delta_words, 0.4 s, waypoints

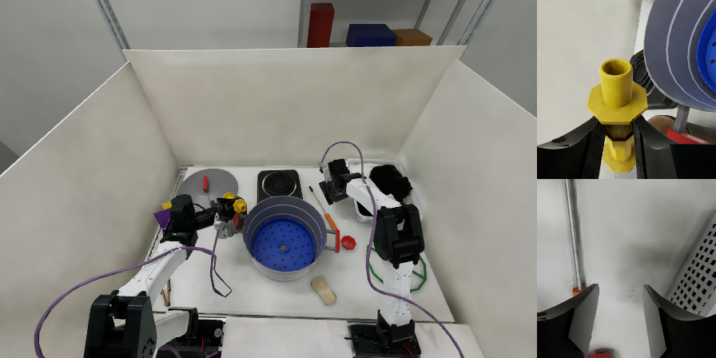R 277 798 567, 3 86 51, 92 -22 31, 45. L -124 631 432, 89 13 44, 14 84 -53, 24. Camera 873, -2 76 65, 100 2 0

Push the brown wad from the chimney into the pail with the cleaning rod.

R left 20 down 25 near 68 tipnear 4 cw 1 tipleft 12 close 1 L right 0 tipaway 0 close 24
